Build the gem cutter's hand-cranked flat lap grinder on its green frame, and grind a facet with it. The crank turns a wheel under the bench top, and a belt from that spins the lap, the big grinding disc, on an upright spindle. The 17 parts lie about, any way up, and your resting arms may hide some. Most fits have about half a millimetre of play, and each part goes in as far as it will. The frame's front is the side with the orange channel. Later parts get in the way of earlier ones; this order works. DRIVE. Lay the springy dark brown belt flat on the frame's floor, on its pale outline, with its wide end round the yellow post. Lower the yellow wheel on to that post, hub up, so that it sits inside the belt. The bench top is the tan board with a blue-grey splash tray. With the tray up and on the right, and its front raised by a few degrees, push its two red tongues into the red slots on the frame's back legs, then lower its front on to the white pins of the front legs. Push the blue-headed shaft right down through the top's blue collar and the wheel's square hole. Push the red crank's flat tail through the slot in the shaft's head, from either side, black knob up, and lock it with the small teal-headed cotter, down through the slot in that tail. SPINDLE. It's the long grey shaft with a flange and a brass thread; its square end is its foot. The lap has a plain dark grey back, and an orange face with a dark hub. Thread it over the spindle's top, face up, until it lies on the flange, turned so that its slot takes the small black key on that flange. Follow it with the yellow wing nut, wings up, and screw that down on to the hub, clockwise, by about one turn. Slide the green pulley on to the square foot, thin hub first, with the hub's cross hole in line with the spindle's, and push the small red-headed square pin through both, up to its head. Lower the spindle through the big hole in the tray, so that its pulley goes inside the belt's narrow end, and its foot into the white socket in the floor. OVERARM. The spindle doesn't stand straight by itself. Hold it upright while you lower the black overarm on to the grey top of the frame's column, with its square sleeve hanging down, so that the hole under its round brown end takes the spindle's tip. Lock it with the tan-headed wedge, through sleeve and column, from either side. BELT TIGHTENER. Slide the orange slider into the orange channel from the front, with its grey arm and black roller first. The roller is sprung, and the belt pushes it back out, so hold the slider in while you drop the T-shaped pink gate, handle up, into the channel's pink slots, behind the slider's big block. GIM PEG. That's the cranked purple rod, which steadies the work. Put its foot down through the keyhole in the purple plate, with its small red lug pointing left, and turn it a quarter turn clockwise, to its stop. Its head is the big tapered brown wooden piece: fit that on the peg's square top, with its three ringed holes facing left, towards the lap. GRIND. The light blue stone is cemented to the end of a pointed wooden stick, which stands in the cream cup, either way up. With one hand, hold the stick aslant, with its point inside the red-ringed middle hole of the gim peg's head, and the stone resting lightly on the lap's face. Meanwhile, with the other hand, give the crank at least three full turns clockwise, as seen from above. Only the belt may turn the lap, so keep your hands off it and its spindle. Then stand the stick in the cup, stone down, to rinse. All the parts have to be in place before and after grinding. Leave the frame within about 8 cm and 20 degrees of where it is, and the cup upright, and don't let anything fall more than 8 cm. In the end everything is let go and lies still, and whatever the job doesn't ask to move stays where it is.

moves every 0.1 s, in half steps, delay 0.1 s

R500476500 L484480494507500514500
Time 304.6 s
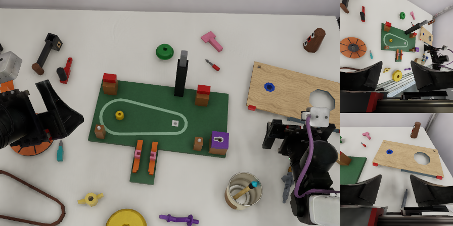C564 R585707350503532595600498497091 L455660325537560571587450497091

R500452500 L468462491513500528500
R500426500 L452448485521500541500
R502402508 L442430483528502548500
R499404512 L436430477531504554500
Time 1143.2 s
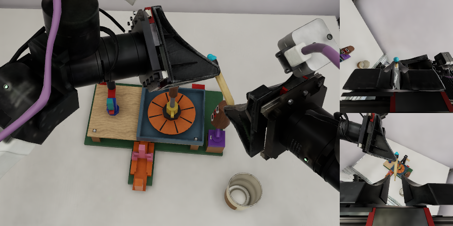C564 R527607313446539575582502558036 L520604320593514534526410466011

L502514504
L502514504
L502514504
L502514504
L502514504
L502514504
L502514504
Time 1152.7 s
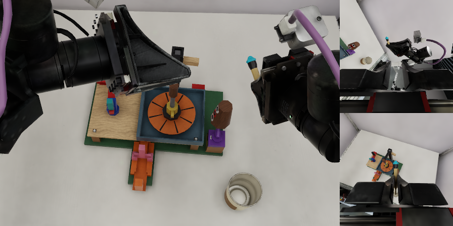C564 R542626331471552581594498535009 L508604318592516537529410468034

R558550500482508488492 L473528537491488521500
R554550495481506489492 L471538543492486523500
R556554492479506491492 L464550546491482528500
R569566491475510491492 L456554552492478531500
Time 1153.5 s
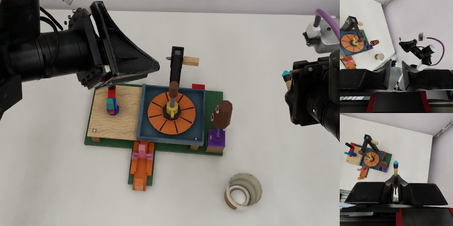C564 R563641333489567574598495519009 L496614326580537547551417479034

R556552477478508497492 L452544540499482526500
R550552471478508500492 L448544535498482528500
R549554466477508502492 L444546530500482529500
R562562462474512502492 L432552534501480532500
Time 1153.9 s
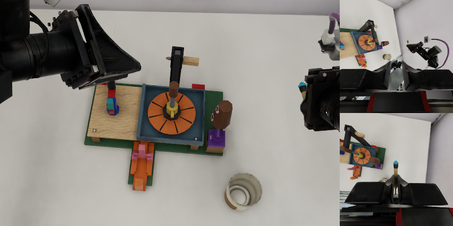C564 R573649331496573568599496511009 L488620330571546553562423484034

R549550466477508502492 L442542529501484527500
R544552462476508503492 L438546521500484529500
R542554456474508507492 L432552515499484531500
R552562448473512508492 L422558513499482533500
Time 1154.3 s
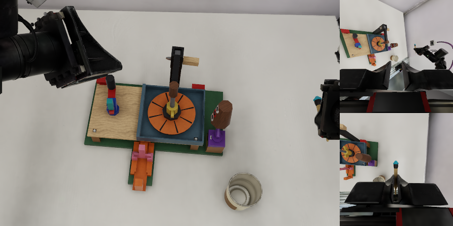C564 R581656328501579562600497503009 L481624333563553557570430488034

R541550453476510508492 L434548509500486529500
R516530465484502506492 L430546504502486530500
R496514478489494505492 L425548501502486533500
R489508483493492503492 L413558500500484536500
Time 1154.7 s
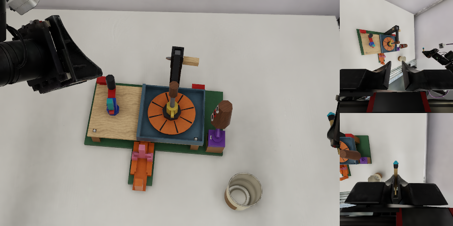C564 R588662324504584555600499494009 L470632334551560562580441492034

R492508483493494503492 L431544502500488529500
R492508483493494503492 L432542498499488531500
R494506484493496503492 L427546494498490532500
R493506486493496503492 L414558488497486537500
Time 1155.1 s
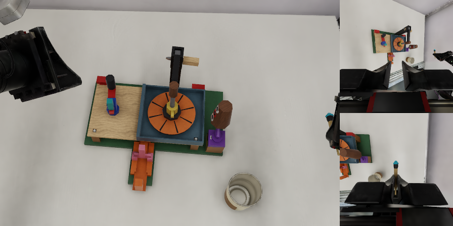C564 R588662323503584554600499496009 L462637333541565564586450496034

R493504488494498501492 L429546491497488529500
R497502493 L430544487498490532500
L428542486498492532500
L416556482496488535500
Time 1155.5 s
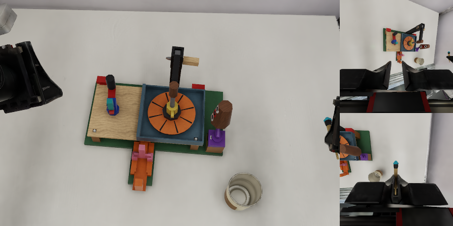C564 R587663322501585552600500497009 L452643331529570565592462500034

L431544485496490528500
L433542482494492530500
L430542479493492532500
R501498503 L423550475491490535500
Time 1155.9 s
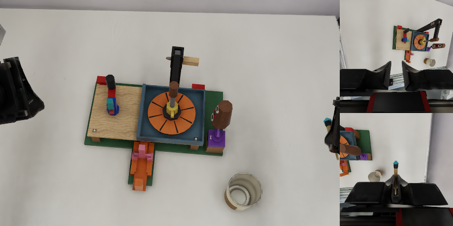C564 R587663321501586552600500497009 L442650327517574565597475504034

L433542477492492531500
L442534478492494526500
L450530478492494523500
L452530478490494522500
